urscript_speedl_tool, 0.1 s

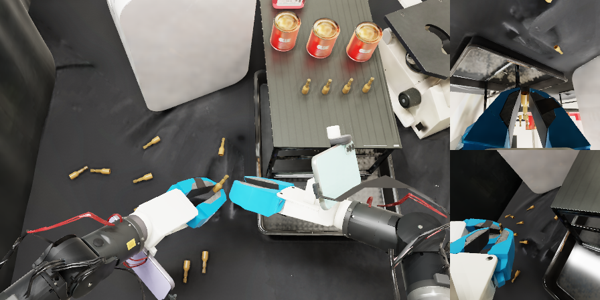R 43 693 229, -76 47 44, 64 64 42, 26. L -8 730 232, 55 64 54, -67 -5 74, 11. Camera 886, 1 92 40, 100 -2 0

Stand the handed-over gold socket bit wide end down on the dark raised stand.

speedl(in_tool([0.018, -0.001, 0.094, -0.03, 0.03, -0.02]), a=5) # right
rq_move(206) # right
speedl(in_tool([-0.004, 0.001, -0.001, 0.00, 0.00, 0.00]), a=5) # left
rq_move(255) # left
